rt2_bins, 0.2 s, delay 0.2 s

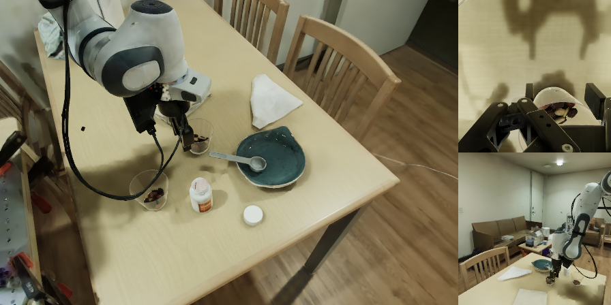R 496 69 55, 2 -1 -100, 2 100 -1, 59. Camera 356 -429 620, 31 55 -78, 87 -49 0

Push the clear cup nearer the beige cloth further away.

0 130 128 128 128 129 128 86
